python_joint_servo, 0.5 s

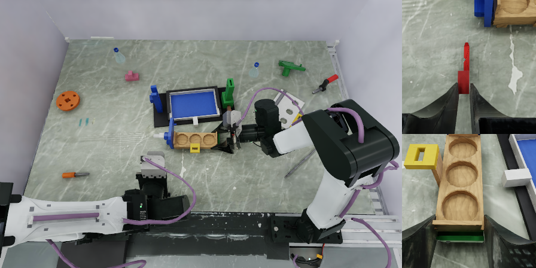R joints 22 115 36 43 -64 -33, 276 -41 24, 0 97 -25, 100 0 1, 52. L joints -81 79 26 -25 -57 -73, 156 133 40, 85 3 -53, 1 -100 -4, 13. Camera 1 -1 720, 39 1 -92, 1 -100 0
right.servo_j([0.385, 2.008, 0.623, 0.756, -1.121, -0.582])
right.gripper.move(0.052)
left.servo_j([-1.408, 1.379, 0.458, -0.444, -0.999, -1.274])
left.gripper.move(0.013)

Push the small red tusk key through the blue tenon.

right.gripper.move(0.011)
left.servo_j([-1.334, 1.417, 0.451, -0.226, -1.004, -1.114])
left.gripper.move(0.000)
